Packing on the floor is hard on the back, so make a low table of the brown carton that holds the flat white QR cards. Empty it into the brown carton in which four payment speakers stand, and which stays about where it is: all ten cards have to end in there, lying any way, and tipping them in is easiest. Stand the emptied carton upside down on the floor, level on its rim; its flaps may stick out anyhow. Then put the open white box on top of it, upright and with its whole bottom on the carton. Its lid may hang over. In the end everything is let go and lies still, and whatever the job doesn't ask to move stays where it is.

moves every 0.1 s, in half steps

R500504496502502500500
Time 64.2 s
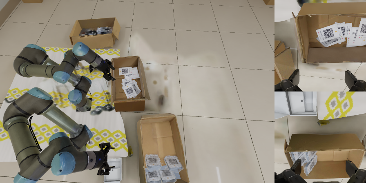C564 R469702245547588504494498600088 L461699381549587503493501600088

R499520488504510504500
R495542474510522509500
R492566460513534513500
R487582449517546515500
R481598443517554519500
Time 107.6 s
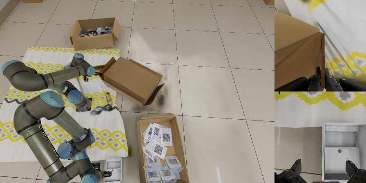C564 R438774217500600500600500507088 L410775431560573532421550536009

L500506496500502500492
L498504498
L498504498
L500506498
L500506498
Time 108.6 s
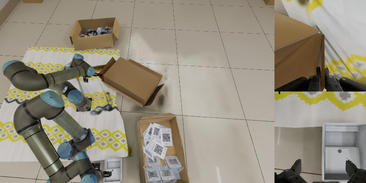C564 R438774217500600500600500507088 L409777430562572531422550537008

L500504498
hold
hold
hold
hold
R500500500500500500460 L500500500500502500540
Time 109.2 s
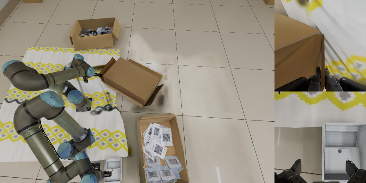C564 R438774217500600500600500507087 L409777430562572531422550537008

R500500500500500500460 L500500500500502500540
R500500500500500500460 L500500500502500500540
R500500500500500500477 L500500500502500500530
R500500500500500500494 L500500500500500500516
hold
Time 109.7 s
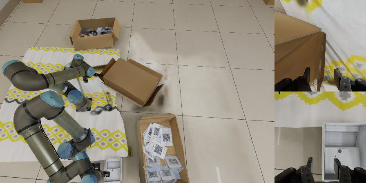C564 R438774217500600500600500507045 L409777430562572531422550538050

hold
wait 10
L502492506
L507468526
L513434557
L511402585500500502500
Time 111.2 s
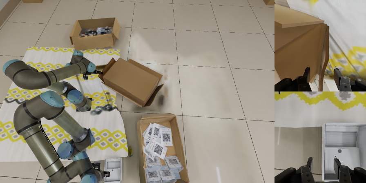C564 R438774217500600500600500507045 L410770436562572531422550538050

L504382602
L494374610
L482376609
L475386597
L472408577
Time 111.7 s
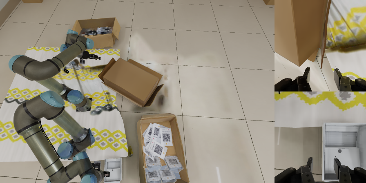C564 R438774217500600500600500507045 L408743460561573531422550538050

L479440547500500498500
L489474521
L498494506
hold
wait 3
R502522498
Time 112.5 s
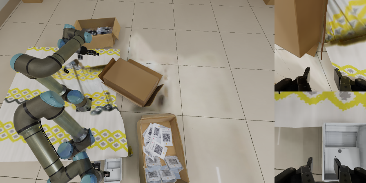C564 R439774217500600500600500507045 L406737464562572531422550538050

R504572498
R502616504
R497608510
R498558508
R498516504
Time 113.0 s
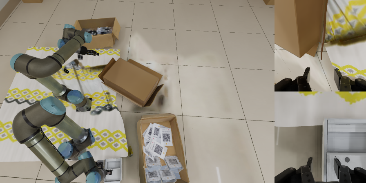C564 R439791218500600500600500507045 L406737464562572531422550538050

hold
hold
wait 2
R500502500500502500460
R500500500500502500460
R500500500500502500460
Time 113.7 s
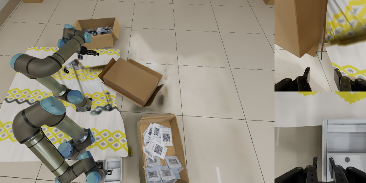C564 R439791218500600500600500506017 L406737464562572531422550538050

R500500500500500500475
R500500500500500500491
R500500500500500500491
R500500500500500500491
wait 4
R500488500
R500476500
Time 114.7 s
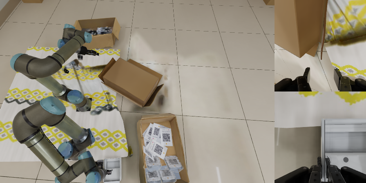C564 R438791218500600501600500506009 L406737464562572531422550538050

R502466498
R502464496
R502464496
R502462496
R504466496
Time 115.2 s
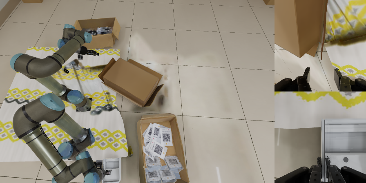C564 R438783218500600501600500506009 L406737464562572531422550538050

R504478496
R502490496
R502496498
R502496498
R502498498
R502498498
R502498498
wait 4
R506494504
R525476519
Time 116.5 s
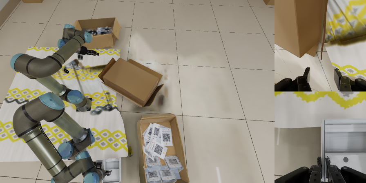C564 R440781218500600500600500506009 L406737464562572531422550538050

R548452543
R568428572
R577412598
R575398624500498500491
R566390642
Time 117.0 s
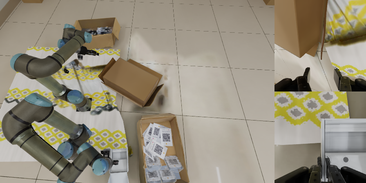C564 R453765235500600500600500506009 L406737464562572531422550538050

R547388653
R529394652500498500491
R510408637
R500428608
R496454568
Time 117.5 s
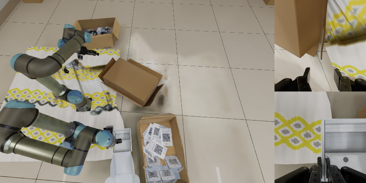C564 R460741269501600500600499508009 L406737464562572531422550538050

R496480530
R498496508
hold
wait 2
R506498506500496502491
R525486525500490502491
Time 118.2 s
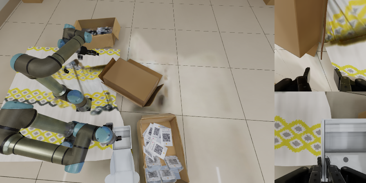C564 R460739271500600500600500508009 L406737464562572531422550538050

R553470555500480502491
R577458592500472500491
R595454632500462500491
R600456674500456500491
R598464716500450502491
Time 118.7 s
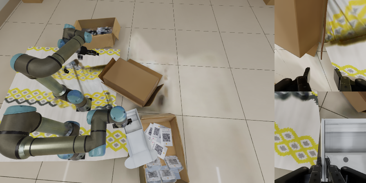C564 R479730299500600500593500536009 L406737464562572531422550538050

R580478755500448502491
R554496785500446502491
R519512806500446502491
R481528807500448502491
R447540795500452502491
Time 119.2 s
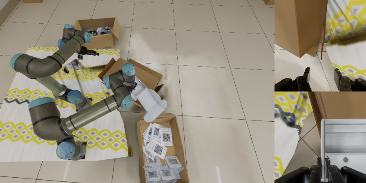C564 R487729359499600500573501568009 L406737464562572531422550538050

R423546766500458500491
R413548721498464500491
R421540666498472500491
R446528599498484502491
R476514543500494502491
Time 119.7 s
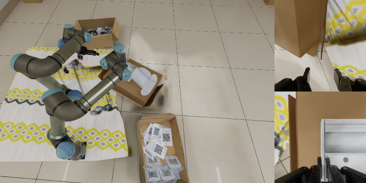C564 R470739406499600499553502585009 L406737464562572531422550538050

R493506510
hold
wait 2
R500518498500500498491
R498548498502498496491
R496560496
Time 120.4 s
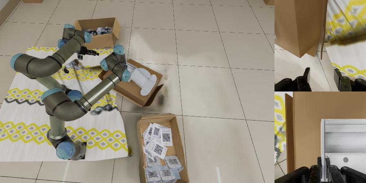C564 R469744407500600500552501585009 L406737464562572531422550538050

R496536496
R498510498
hold
hold
hold
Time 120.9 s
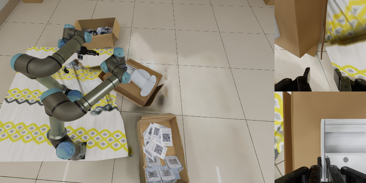C564 R469747407500600500552500585009 L406737464562572531422550538050

R500498500500500500531
R500500500500500500531
R500500500500500500531
R500500500500500500517
hold
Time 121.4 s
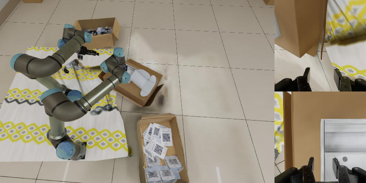C564 R469747406500600500552500585040 L406737464562572531422550538050

hold
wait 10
R502472502
R504414504
R504360504
R500372500
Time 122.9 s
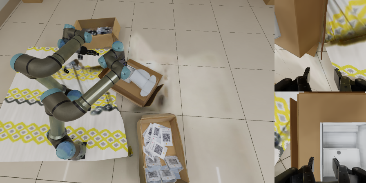C564 R469731407500600500552500585040 L406737464562572531422550538050

R498434498
R500484500
hold
hold
hold
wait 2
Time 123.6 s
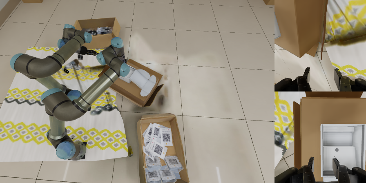C564 R469725406500600500552500585040 L406737464562572531422550538050

hold
hold
hold
hold
hold
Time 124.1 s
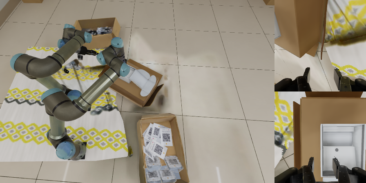C564 R469725406500600500552500585040 L406737464562572531422550538050

hold
hold
hold
hold
hold
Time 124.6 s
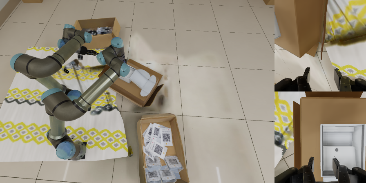C564 R469725406500600500552500585040 L406737464562572531422550538050

hold
hold
hold
hold
hold
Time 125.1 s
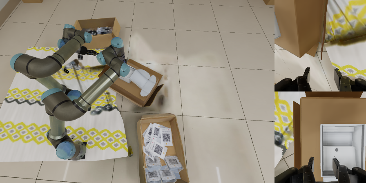C564 R469725406500600500552500585040 L406737464562572531422550538050

done
